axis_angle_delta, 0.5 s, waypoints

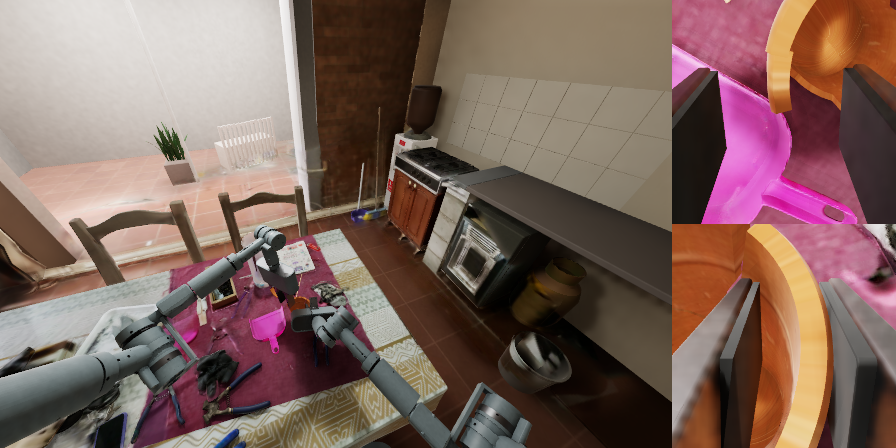R 570 103 84, 70 25 -67, 21 -97 -15, 18. L 574 186 122, -8 -13 -99, -54 -83 15, 39. Base. Camera 70 1 862, 80 1 -60, 1 -100 0

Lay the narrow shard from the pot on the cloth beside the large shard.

right position: 0.0 0.0 0.0; rotation: 0.85 0.28 -0.45 0.1; gripper: 0.0
left position: -0.2 0.0 -2.8; gripper: 3.4
base: 0.0 0.0 0.0
